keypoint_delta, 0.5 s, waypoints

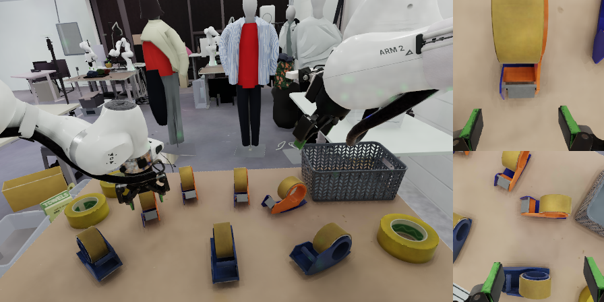R 192 264 560, -17 88 45, 84 -11 53, 81. L -278 477 616, -8 98 20, 93 0 36, 76. Camera 569, -3 45 89, 100 7 0

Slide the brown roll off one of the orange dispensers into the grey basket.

R465511572440456469443557368 L494557512496500498505501501
